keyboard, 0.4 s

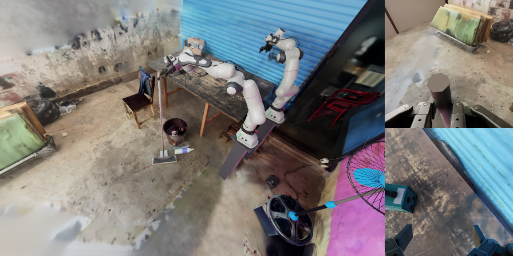R 1009 689 2016, -9 88 47, 98 -1 20, 88. L -243 657 1122, -78 59 -21, -17 12 98, 23. Camera 1109, 6 75 65, 100 -8 0

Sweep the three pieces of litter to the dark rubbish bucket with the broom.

L> d10 r3 w44 i1 e6 x23
